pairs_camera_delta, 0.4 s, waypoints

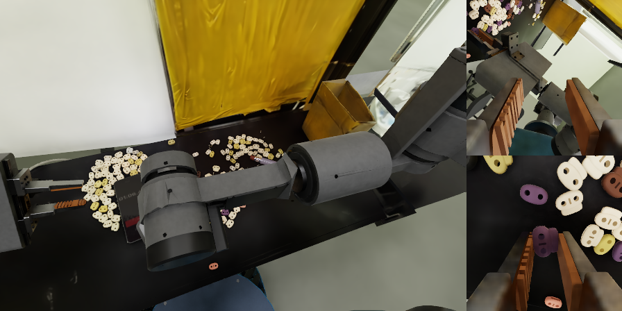R -100 166 487, -11 51 85, 80 -47 38, 15. L -247 61 346, 90 -7 43, 9 -94 -33, 27. Base. Head -16 60. Camera 548, 10 -51 -86

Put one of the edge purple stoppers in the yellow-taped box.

R: position x=+55 y=-96 z=+41 rotation rx=+2.6 ry=+13.5 rz=+15.2 grip=-4 | L: position x=+0 y=+0 z=+0 grip=+1 | head pan=+0.2 tilt=+0.0
